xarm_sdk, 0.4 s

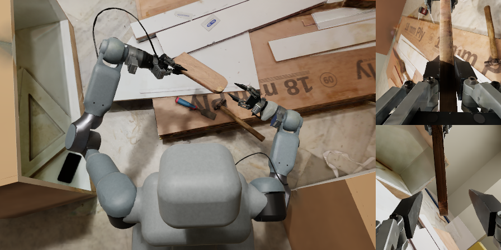R 480 -195 369, 48 86 18, 47 -42 78, 56. L 533 18 444, -6 -90 -44, -45 42 -79, 14. Camera -16 22 1367, 32 -1 -95, -3 -100 0
right.set_servo_cartesian([479.8, -195.2, 368.6, 76.9, -37.2, 158.8])
right.set_gripper_position(467)
left.set_servo_cartesian([533.5, 17.8, 444.0, -118.9, -25.3, -170.7])
left.set_gripper_position(117)

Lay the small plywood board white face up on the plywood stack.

right.set_servo_cartesian([479.0, -197.1, 379.7, 77.8, -35.1, 157.8])
right.set_gripper_position(459)
left.set_servo_cartesian([537.7, 15.5, 454.2, -118.2, -25.3, -171.7])
left.set_gripper_position(0)
